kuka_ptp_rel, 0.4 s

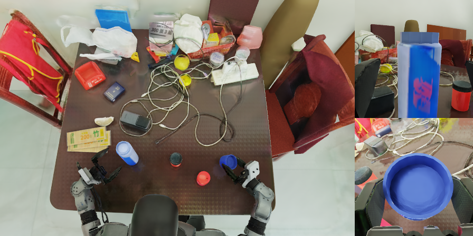R joints -5 -41 -31 -6 43 37 62, 275 -233 121, 71 67 -22, 57 -73 -36, 56. L joints -2 30 30 -3 -50 -1 -73, 249 206 171, 62 -71 34, -75 -66 -1, 80. Camera 76 -40 1108, 35 2 -94, 6 -100 0

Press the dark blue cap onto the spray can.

R: PTP_REL {A1 -21.83, A2 17.90, A3 7.74, A4 12.13, A5 13.81, A6 12.71, A7 -5.03}
R: GRIP(14.8)
L: GRIP(81.4)
